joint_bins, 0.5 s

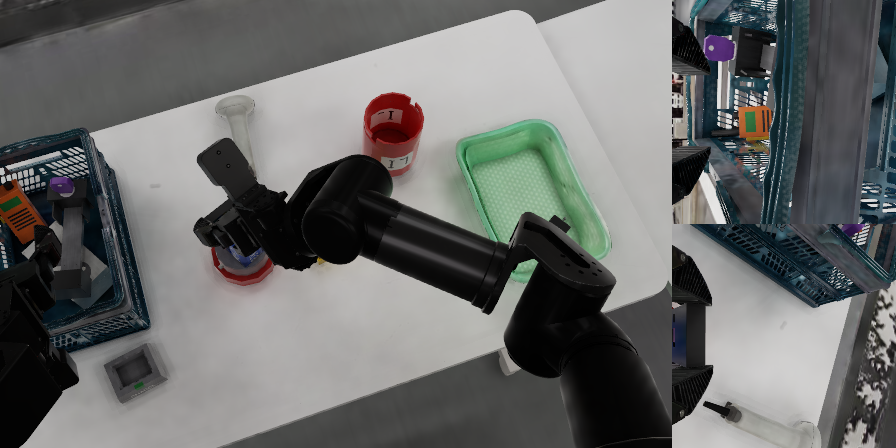R joints -51 -20 60 -78 -77 45 -33, 580 1 134, 55 30 -78, 40 -92 -7, 50. L joints -89 50 -130 -96 -69 18 -40, 614 287 182, 80 7 -59, -9 100 0, 61. Camera 129 -21 1166, 34 -12 -93, -34 -94 0

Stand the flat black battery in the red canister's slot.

128 129 131 135 132 126 136 21 128 128 128 128 128 128 128 152
